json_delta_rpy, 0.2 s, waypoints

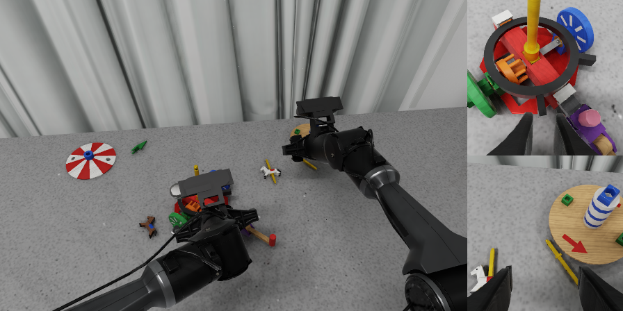R 499 -245 101, 67 7 -74, 9 -100 -2, 50. L 343 -26 87, 65 6 -76, 17 -98 6, 14. Camera 2 -30 654, 66 -7 -75, -10 -99 0

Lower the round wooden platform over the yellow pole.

{"right": {"position": {"x": 36.3, "y": -34.8, "z": -5.0}, "rotation": {"roll": -0.8, "pitch": -5.5, "yaw": -7.2}}, "left": {"position": {"x": -1.6, "y": -1.9, "z": -5.1}, "rotation": {"roll": 0.2, "pitch": 0.6, "yaw": -0.1}, "grip": 0.13}}
